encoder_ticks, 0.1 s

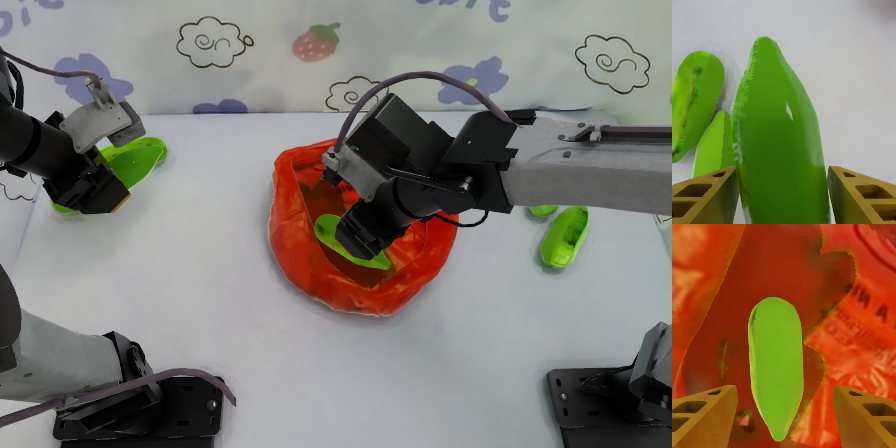R joints 56 100 67 -33 0 6, 223 27 85, 22 35 -91, 77 -63 -5, 56. L joints 23 86 62 -60 22 74, 273 362 115, 22 -30 -93, -79 -62 1, 50. Camera -68 85 644, 46 -3 -89, -2 -100 3
2685,3185,2809,1677,2048,2117,56,2310,3029,2750,1360,2294,2891,50

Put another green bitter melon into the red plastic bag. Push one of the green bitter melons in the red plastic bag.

2663,3127,2863,1591,2086,2141,55,2310,3029,2750,1360,2294,2891,39
